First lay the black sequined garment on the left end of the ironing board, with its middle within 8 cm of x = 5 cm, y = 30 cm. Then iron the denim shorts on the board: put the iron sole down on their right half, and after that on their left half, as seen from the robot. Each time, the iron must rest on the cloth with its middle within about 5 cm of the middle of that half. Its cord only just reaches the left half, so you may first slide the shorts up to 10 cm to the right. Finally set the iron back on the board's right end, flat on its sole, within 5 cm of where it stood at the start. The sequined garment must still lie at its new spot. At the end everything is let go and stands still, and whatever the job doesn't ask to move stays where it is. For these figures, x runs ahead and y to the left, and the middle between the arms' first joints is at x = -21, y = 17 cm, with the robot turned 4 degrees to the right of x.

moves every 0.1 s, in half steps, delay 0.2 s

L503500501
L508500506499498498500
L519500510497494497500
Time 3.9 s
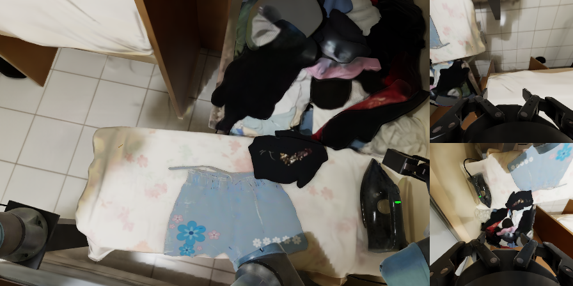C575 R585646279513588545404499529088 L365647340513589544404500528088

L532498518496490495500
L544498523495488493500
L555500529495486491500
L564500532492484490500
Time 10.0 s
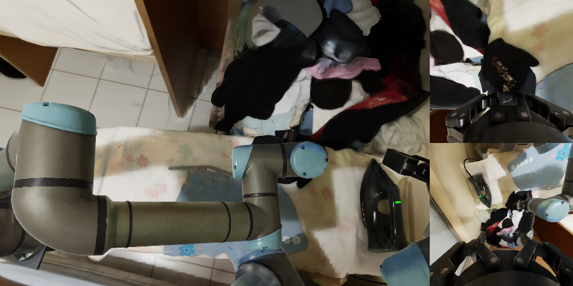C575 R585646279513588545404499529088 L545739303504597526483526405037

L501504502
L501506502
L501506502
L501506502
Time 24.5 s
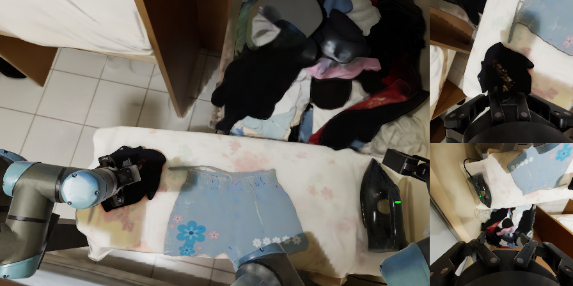C575 R585646279513588545404499529088 L423736284493597522530523407043

hold
hold
hold
hold
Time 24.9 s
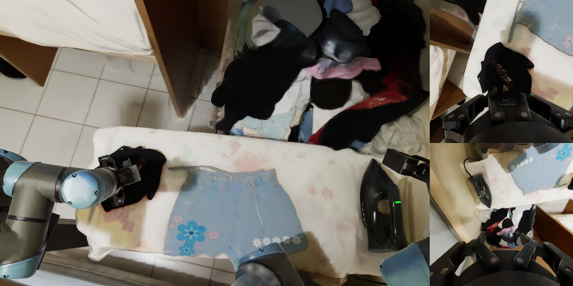C575 R585646279513588545404499529088 L423736284493597522530523407045

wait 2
L500488500
L500476500
L500464500
L500468500
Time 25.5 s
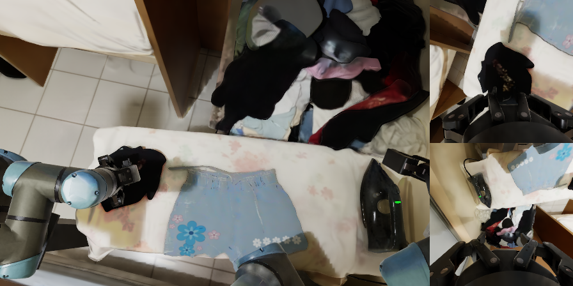C575 R585646279513588545404499529088 L423735285493597522530523408045

L499468503497500499512
L497468503495500498512
L497466503493500498511
L497466503493500498500
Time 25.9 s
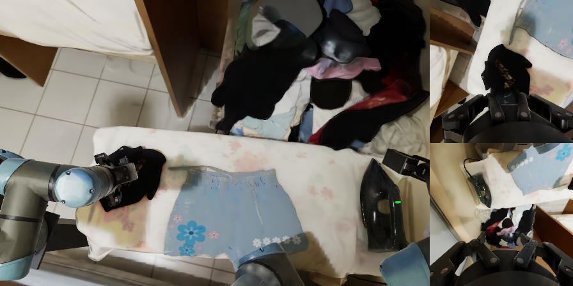C575 R585646279513588545404499529088 L423729285493598521530522407052

L497466503493500498500
L495468504493500498500
L493470505492500496520
L492470507490500495520
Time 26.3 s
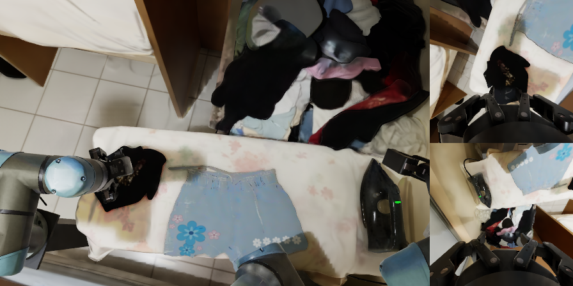C575 R585646279513588545404499529088 L422723285494598517531518406057

L490468508488500496519
L489468506486500496505
L491468505488500496500
L493478505492500496500
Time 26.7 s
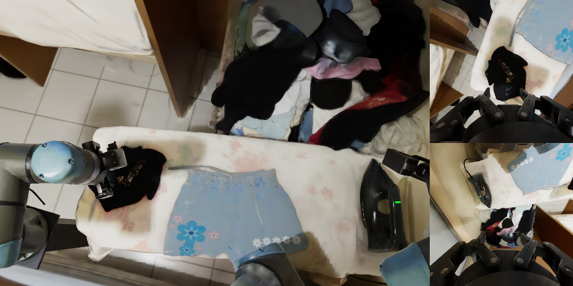C575 R585646279513588545404499529088 L420718286496599510531511406077

L494478506492500496511
L491476505490500497511
L492470507488500496510
L495480504493500498500
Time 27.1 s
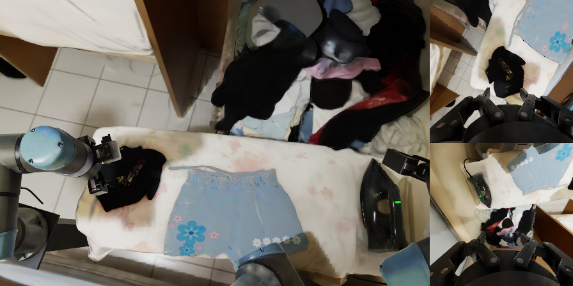C575 R585646279513588545404499529088 L419714287498600505531506405078

L499492503
hold
hold
hold
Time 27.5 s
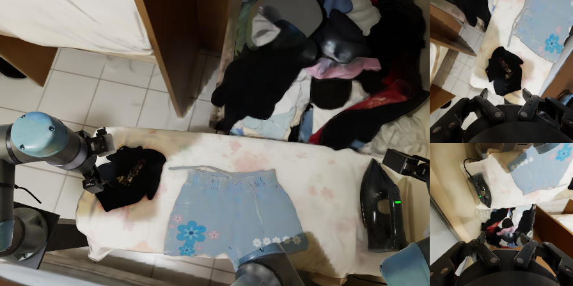C575 R585646279513588545404499529088 L418711288500600500531500405088

R499514498498498501500
R496556495491492499500
R491616486482482498500
R479672476473472497500
R464710460468464499500
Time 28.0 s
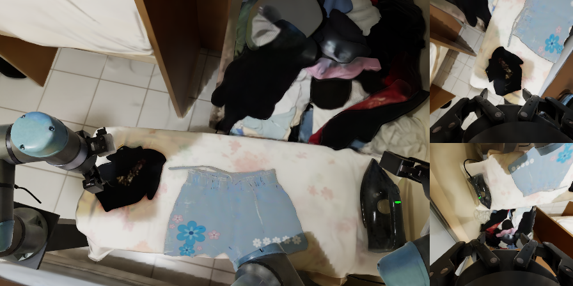C575 R585652278512590543404500526088 L418711288500600500531500405088

R446734445463458498500
R432742429460454499500
R421734415462454501500
R418710406465456502500
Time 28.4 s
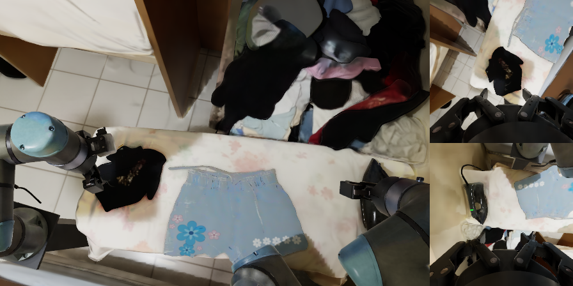C575 R578689270505596526400505504088 L418711288500600500531500405088

R420676407469460502500
R434632422475468500500
R456582448484478502500
R481536475494490500500
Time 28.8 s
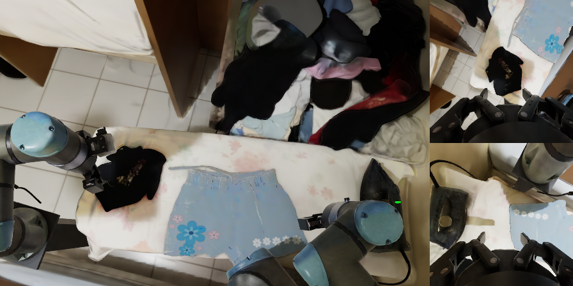C575 R564726254500600505403501476088 L418711288500600500531500405088

R495508493
hold
hold
hold
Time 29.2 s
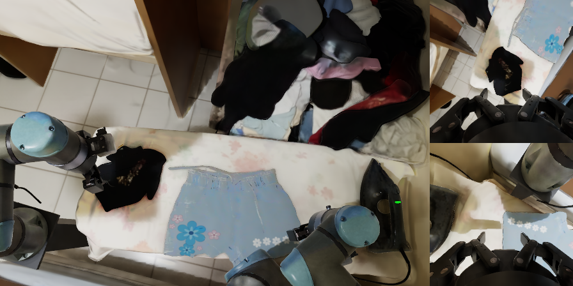C575 R560733249500600500405500470088 L418711288500600500531500405088

R499510498500500500479
R497520497500500500479
R495528498500500500481
R495520498
